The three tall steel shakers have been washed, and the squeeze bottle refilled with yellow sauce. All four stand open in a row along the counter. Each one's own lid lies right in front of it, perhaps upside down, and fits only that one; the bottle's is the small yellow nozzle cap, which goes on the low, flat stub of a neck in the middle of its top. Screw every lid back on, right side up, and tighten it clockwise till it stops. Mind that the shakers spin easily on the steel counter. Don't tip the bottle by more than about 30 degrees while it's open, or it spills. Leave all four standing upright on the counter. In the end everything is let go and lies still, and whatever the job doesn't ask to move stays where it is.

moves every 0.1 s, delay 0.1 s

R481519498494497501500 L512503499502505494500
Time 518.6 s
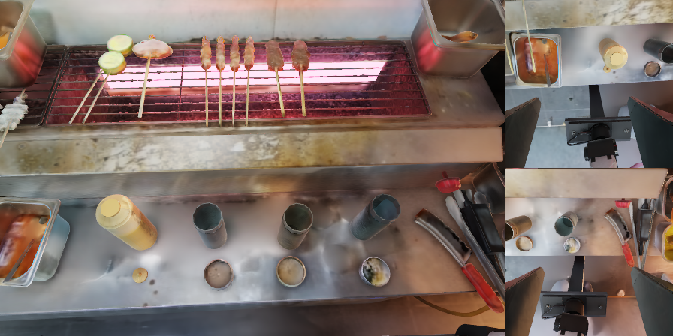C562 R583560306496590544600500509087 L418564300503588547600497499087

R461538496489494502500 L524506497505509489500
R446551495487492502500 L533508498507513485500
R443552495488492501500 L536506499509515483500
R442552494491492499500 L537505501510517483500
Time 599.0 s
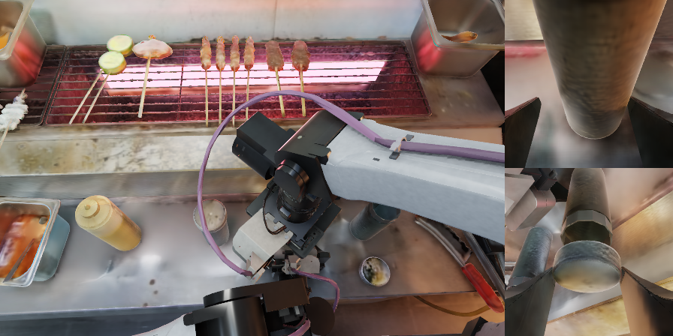C562 R525627294506600501423504564063 L521668298500502600600501500087

R503505499 L509499501499503498500
R504508499 L509500500499503499500
R503509499 L509499500499503498492
R502508500501500501490 L509498501500503497492
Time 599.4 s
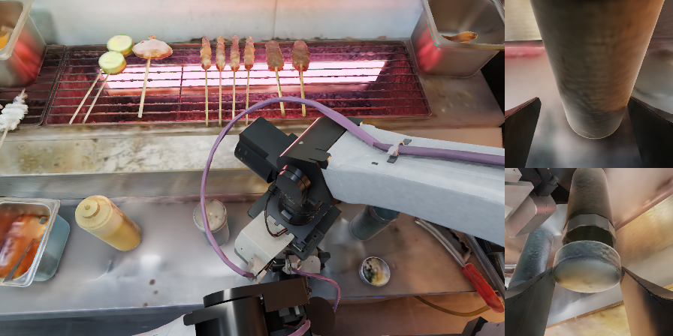C562 R526630294505600502423503564063 L521668298500503600600502500082

R500507500 L509498501500503497483
R500506500 L507498501500502498487
R499503501501500501490 L503499500500501499471
R499503502 L501499500500500500477
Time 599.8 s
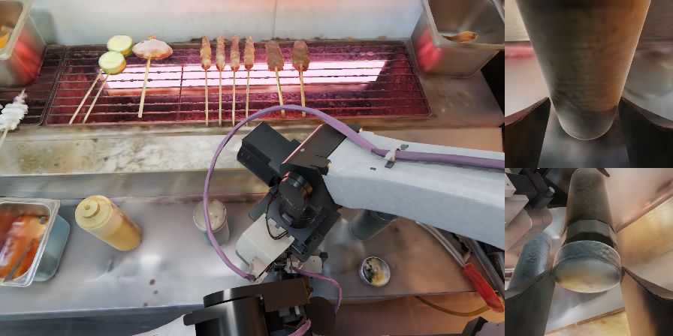C562 R525631294504600503423501564063 L523668299502503600600499498058

L500499500500500500487
L500499500500500500487
L500499500500500500487
hold
R498503501
R497506501500500501490
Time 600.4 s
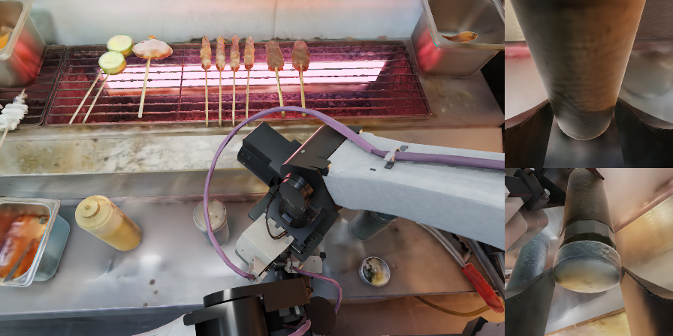C562 R525632295503600503424500564063 L523668299502503600600499498058

R498510500498500500490
R501513497497500498490
R502512496496500497490
R503512496497500497490
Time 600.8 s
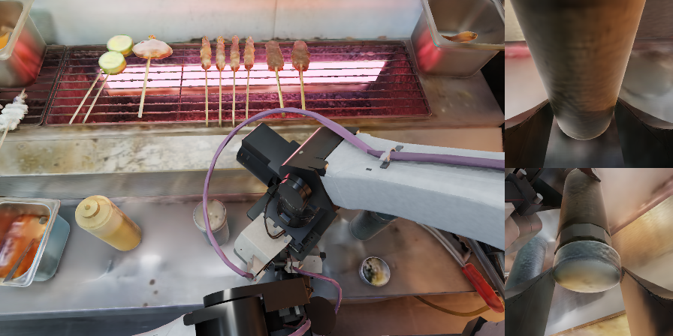C562 R525633294503600502424501565063 L523668299502503600600499498058

R502512497497500497490
R502509500
R502504501
R503502501
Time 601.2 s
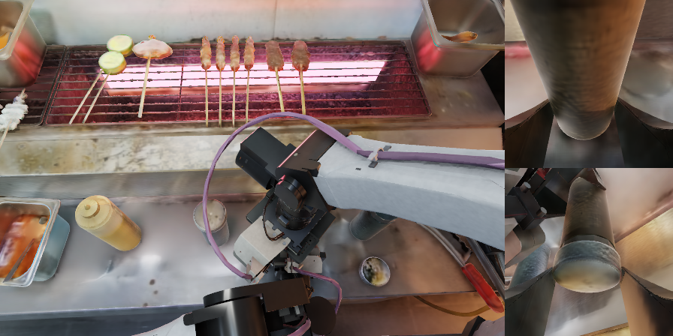C562 R524635294503600500424503565063 L523668299502503600600499498058

R503502501
R503502501
R503501501
R502501501
hold
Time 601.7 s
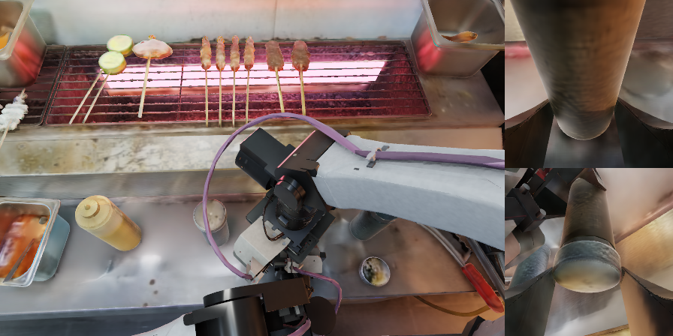C562 R525636294503600499424503565063 L523668299502503600600499498058

hold
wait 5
R501506501501507499490
R501513501501513499490
R501515500500511499490
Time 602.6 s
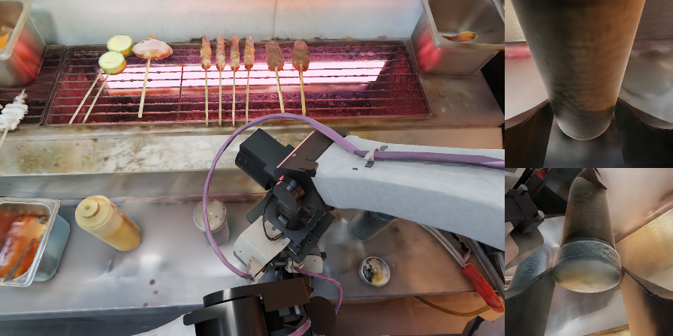C562 R525636294505600501426503567063 L523668299503503600600500497058

R500516499499507500490
R500515499499508500490
R500514499498510500490
R500514499498523500490
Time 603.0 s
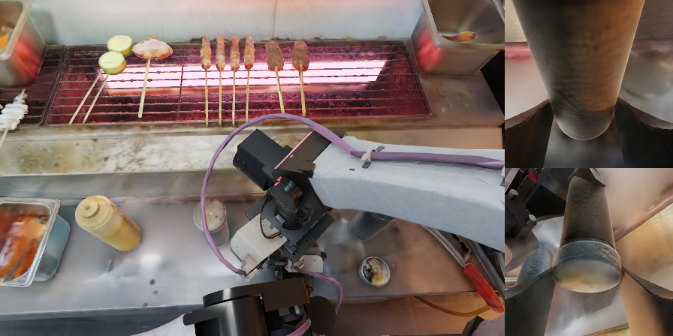C562 R525636294505600501429503571063 L523668299503503600600500497059

R499513498498534500490
R499513498498549501490
R499513497498558501490
R499510497498560502490
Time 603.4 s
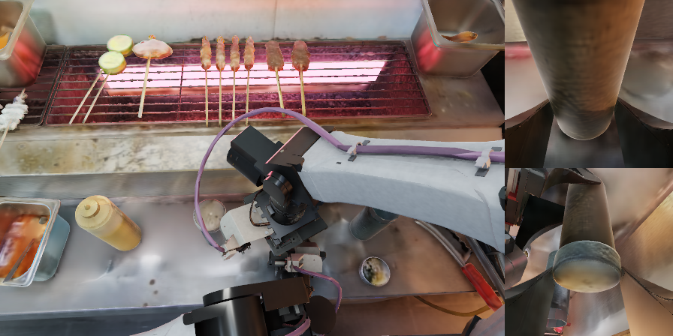C562 R524638294506600499469503595063 L523668299503503600600500497059

R499507498498560502490
R499507498498560502490
R499507498499559502490
R499507498499558502490
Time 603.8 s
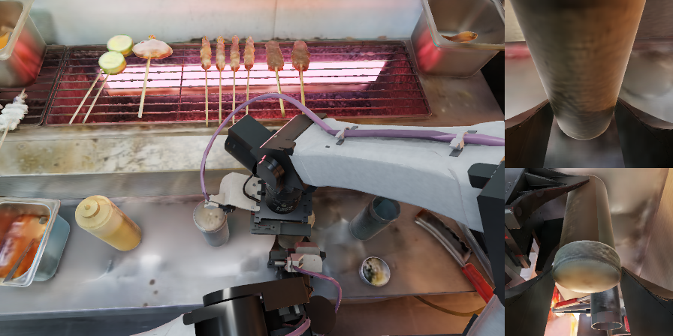C562 R523638294505600497517502598063 L523668299503503600600500497059

R499507498499557502490
R501507499499543501490
R502507499499530501490
R503507499499518500490
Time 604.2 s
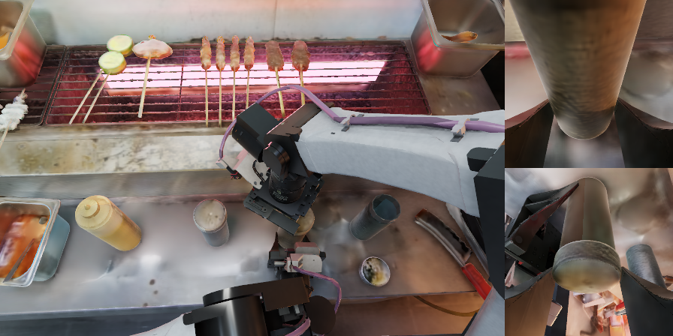C562 R522638294501600496556503583063 L523668299503503600600499497059

R503507499499512500490
R503507499499508500490
R503507499499506500490
R503507499499506500490
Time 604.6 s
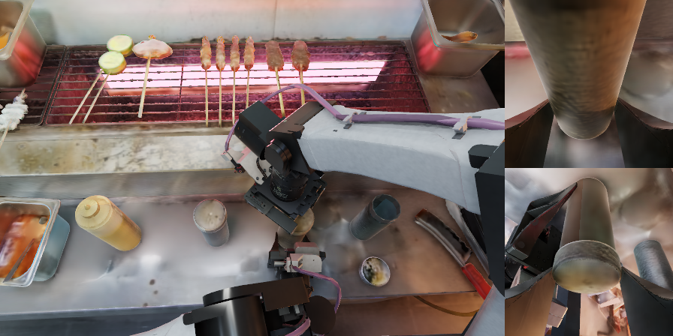C562 R522638295501600496561503580063 L523668299503503600600499497059

R503507499499505499490
R503507499499505499490
R503507499499504500490
R501492501499497499514
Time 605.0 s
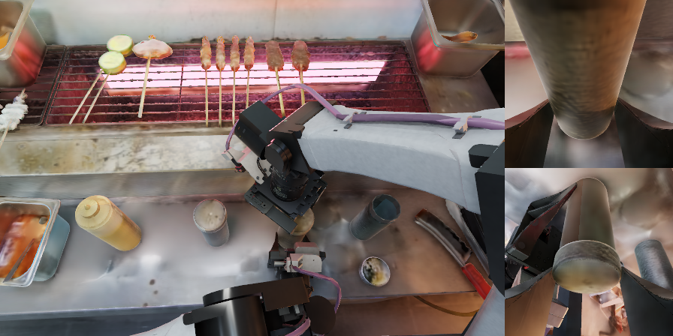C562 R522638295501600496561503579063 L523668299503503600600499497059

R500477503499490499514
R499478504500474500510
R492484508502460505500 L504501500
R492489505501445506500 L505501500
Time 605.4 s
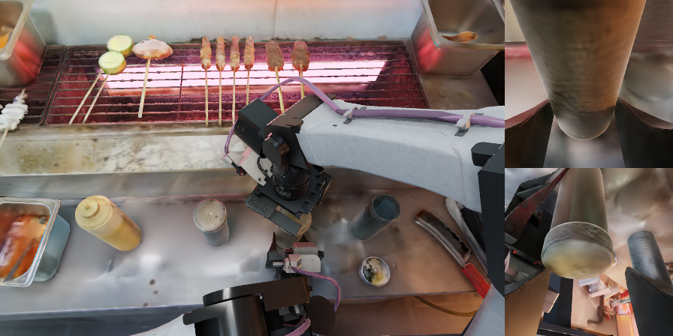C562 R525636294507600493548503588075 L521668299500503600600500500059

R492490503501434505500 L505501500
R493490500501431505500 L505501500
R490490499500431506500 L505501500
R489489499500435506500 L505501500
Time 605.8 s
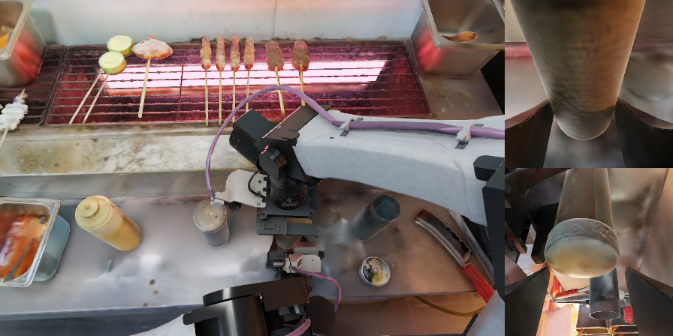C562 R527636294510599496488506599075 L522668299501503600600500499059

R488489499500438506500 L503501500
R489491497500452506500 L502500500
R490493496500465506500
R491500496501483506500
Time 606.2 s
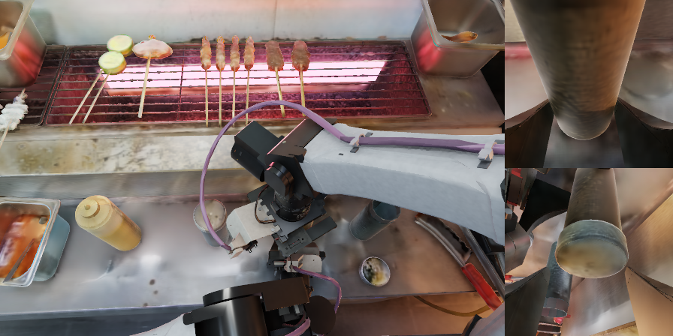C562 R527636295511599498442508581075 L522668299502503600600500498059

R491507495501496506500
R491505495500500506500
R491503494499501504500
R492501493498500504493
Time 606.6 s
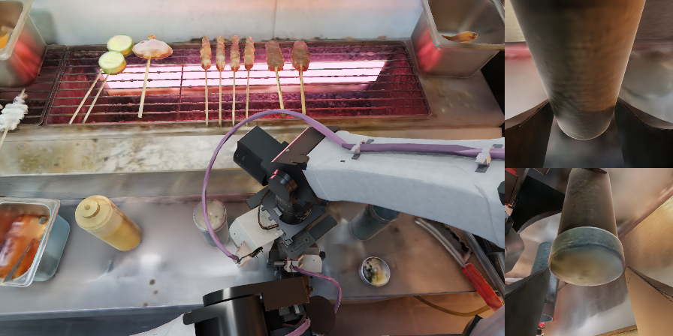C562 R527638296509600501439504579075 L522668299502503600600500498059

R492501493498500504493
R492501493498502504477
R492501493498505504481
R492504493498516504489
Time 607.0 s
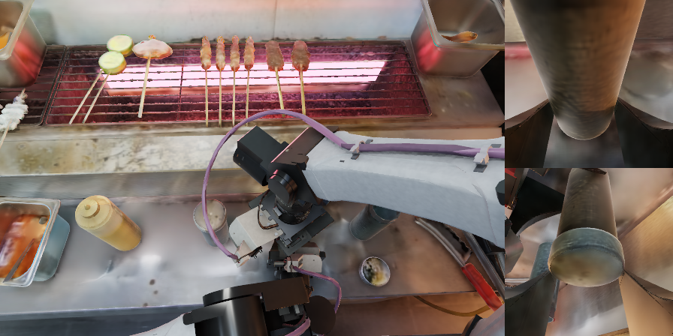C562 R527638296509600501441504580061 L522668299502503600600500498059

R492507492498527504489
R491508493498537504489
R490508494498544505490
R489508494498546505490
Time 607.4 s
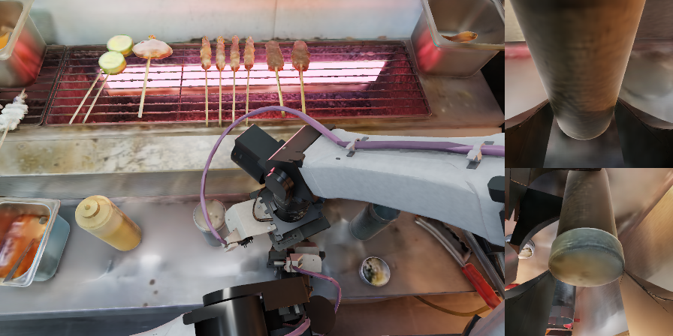C562 R527638295510600500466503594061 L522668299502503600600499498059

R488507495498546506490
R488507496498547506490
R488507497499547507490
R488507498499547507490
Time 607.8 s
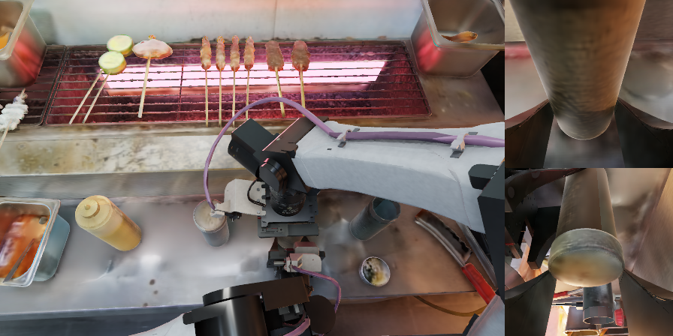C562 R526638294510599498506502600061 L522668299502503600600499498059

R488507500500548506490
R500500500500500500490
R500500500500500500490
R500501501500497500490
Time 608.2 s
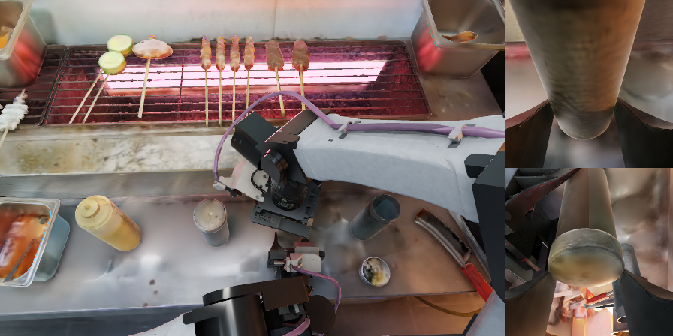C562 R526638293508600496527502596061 L522668299502503600600499498059

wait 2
R499502500500499500490
R499504500500498500490
R499506500
R499507500
R499507500500503500490
R499507499500507500490
R499507499500510500490
R499507499500512500490
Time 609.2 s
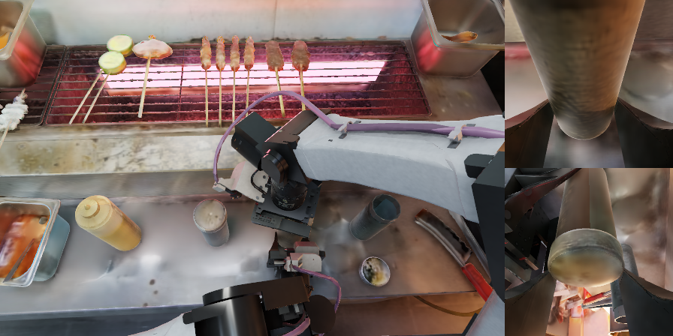C562 R526638293508600496529502596061 L522668299502503600600500498059

R499507499500511501490
R499507499500510501490
R499507499500509501490
R499507499500508501490
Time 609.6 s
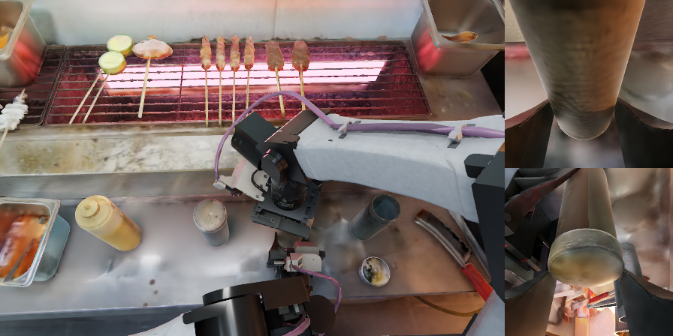C562 R526638293508600496532501595061 L522668299502503600600499498059

R499507499499507501490
R499507500499507501490
R499507500500507501490
R499507500499506501490
R491491504499497503515
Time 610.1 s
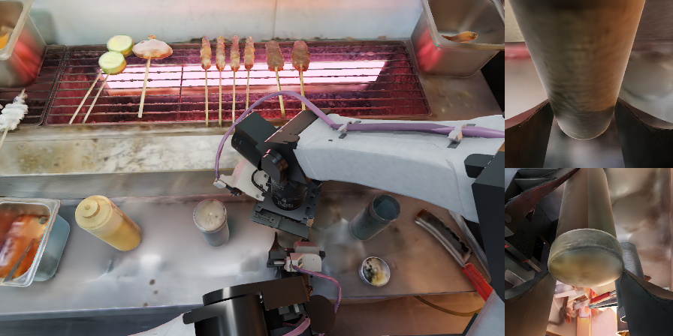C562 R526638293508600496533501594063 L522668299502503600600500498058

R482476508499488506515
R484477508500472507511
R500500500500500500500
R500500500500500500500 L502501500
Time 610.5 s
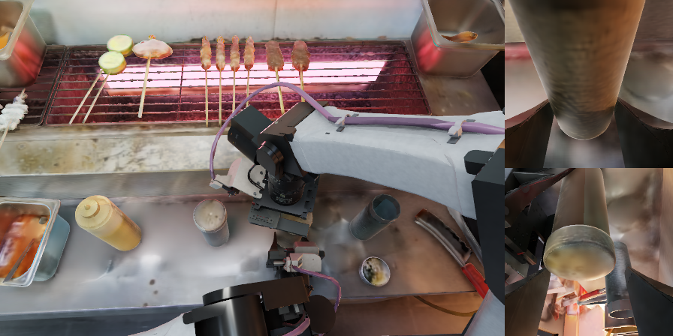C562 R525636295509599495522503598075 L522668299501503600600500499058

R499499498 L502501500
R497498498 L502501500
R496498499 L502501500
R496498498 L502501500
R491499497499498505506
R486500495499497508506
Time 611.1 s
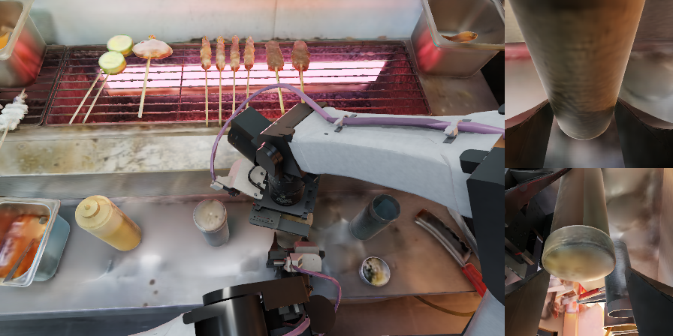C562 R525637295510599496525501597079 L522668299501503600600500499058

R484501496499496509500
R486502494499496508500
R488501493498497507500
R490499492498497506500
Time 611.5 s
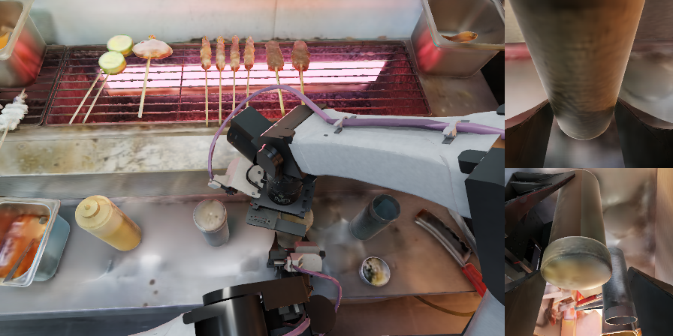C562 R524638296507600498523500597080 L522668299502503600600500498058

R492498492497498505500
R492498492497498505500
R492498492497498505500
R492498492497498505500
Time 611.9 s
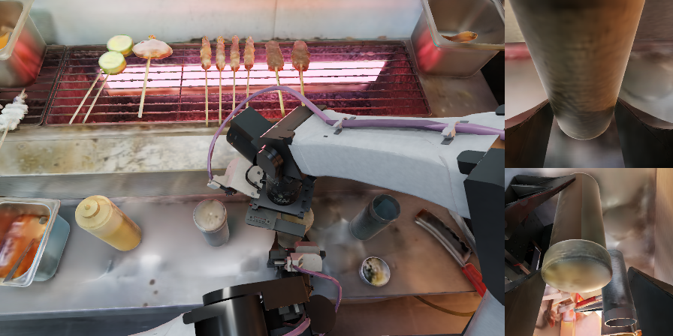C562 R523638296506600497523502597080 L523668299502503600600499498058

R493497493498498505500
R494496495499499504500
R496495498
R497494501
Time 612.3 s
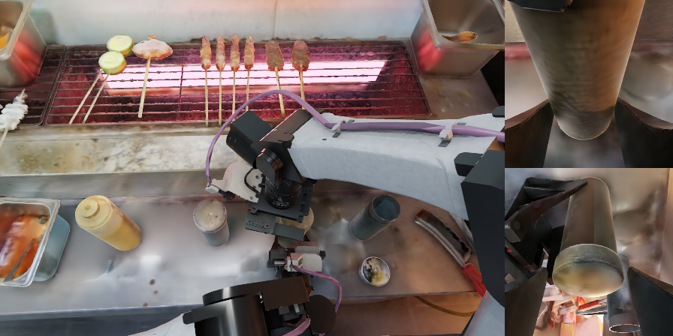C562 R522639294503600495522504598080 L523668299502503600600499498058

R498495501
R499498501
hold
hold
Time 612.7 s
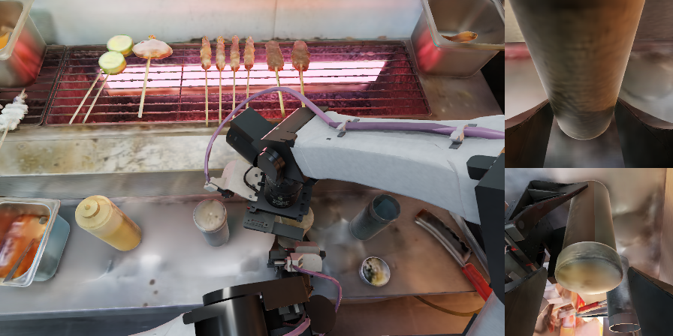C562 R521638294502600495521504598080 L523668299502503600600499498058

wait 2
R501500501500500499486
R501500502500500499486
R501500502500500499475
R501500502500500499483
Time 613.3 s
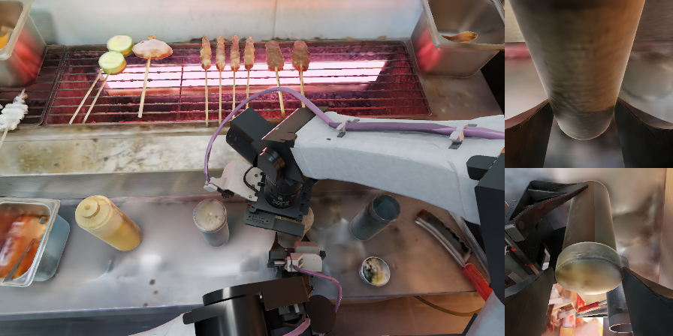C562 R522638294502600496521504598062 L523668299502503600600499498058

R500500502500500500488
R500500502500500500488
R500500502500500500488
R500502502
R500504502
R501505502500505500490
R501506502500509500490
R500506502500512500490
R500506501500515500490
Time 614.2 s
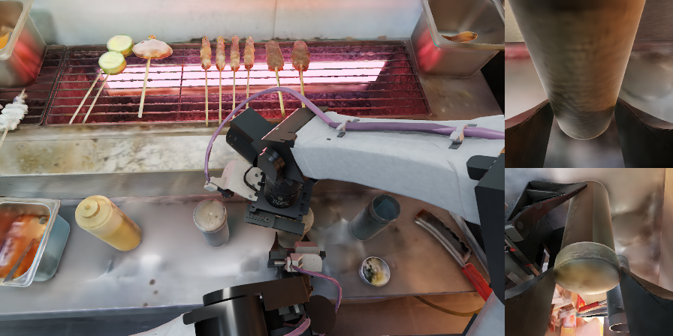C562 R521638294502600496524504597062 L523668299502503600600499498058

R500506501500513500490
R500506501500511500490
R500506501499508500490
R500506502499507500490
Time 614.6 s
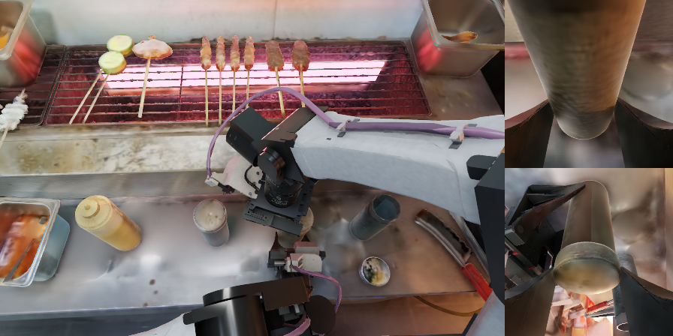C562 R521638294502600496530503595062 L523668299502503600600499498058

R500505502499506500490
R500506502499506500490
R500505502499505500490
R500505501499504500490
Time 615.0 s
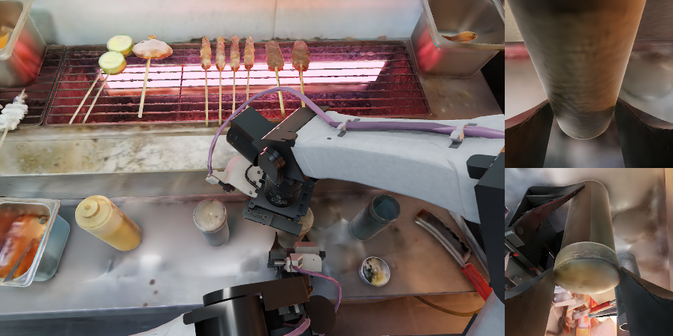C562 R521638294502600496533503594062 L523668299502503600600499498058

R500505501
R500505501
R500505501
R500505501
R500506501499500500490
R499506501
R499506501
R500506501499504500490
R500506501499509500490
R500506501499512500490
R500506501499515500490
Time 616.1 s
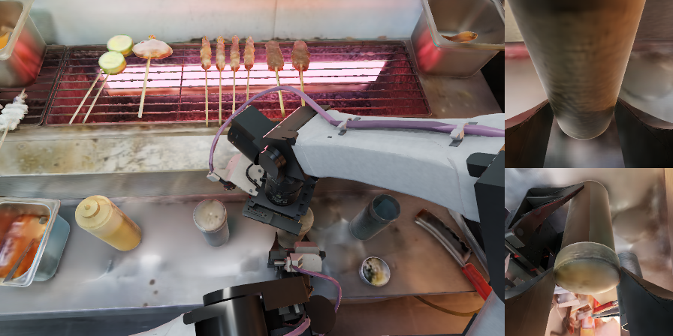C562 R521638295501600496535503594062 L523668299502503600600499498058

R500506501499513500490
R499506500499511500490
R499506499499509500490
R499506499499508500490
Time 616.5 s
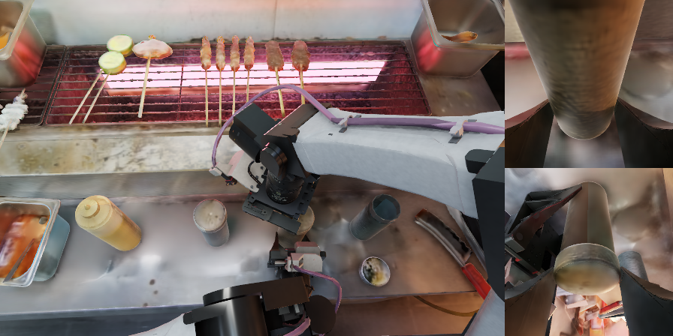C562 R521638295501600496540503592062 L523668299503503600600500497058

R499506499499507500490
R499506499499507500490
R499506499499507500490
R499506499499507500490
R499498502501502501520 L499499500500499499515
R498490505502497502520 L499499499500499500515
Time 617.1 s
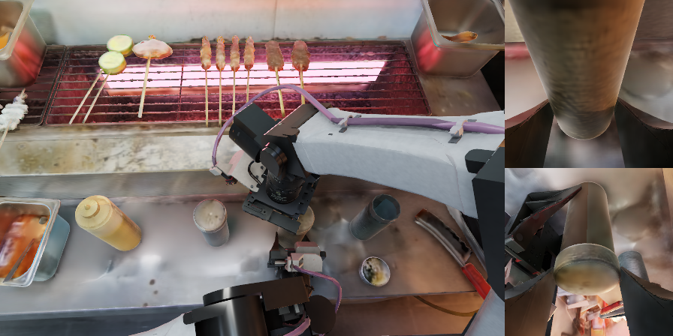C562 R521638295500600497542503591066 L523668299502503600600500498060

R499484504502497502514 L502493496501499497527
R497480504502497502500 L507486493501500494516
R501470502502493502500 L508483481501500491509
R506462499501489503500 L509480470501500488500
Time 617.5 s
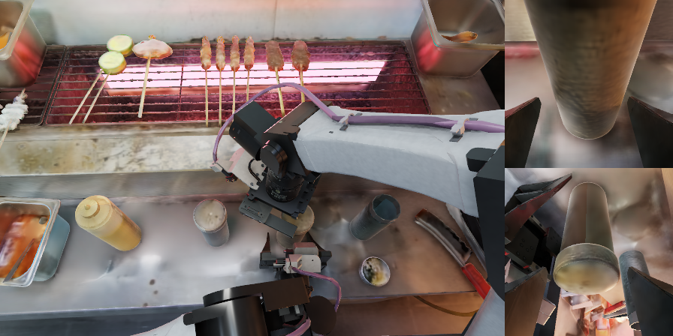C562 R521637295501600496543504590080 L522667298499502600600499501087

R527471486498475504500 L507477461501502488500
R544484477495463506500 L504476459500503489500
R562506460492453505505 L494482467497506493500
R568521453491446506505 L490485475495509492500
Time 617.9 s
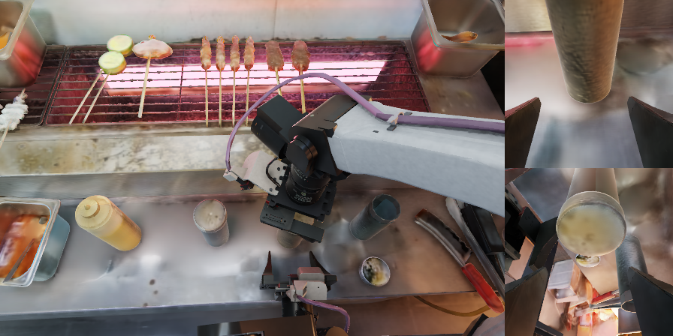C562 R535632288500599489522510597082 L521664285503504600600503497087

R567529453494446506506 L484492484492511493500
R565531457498447507500 L479501486489513499500
R562532465502454502500 L480504487487515502500
R560533471505460498500 L483503487485516502500
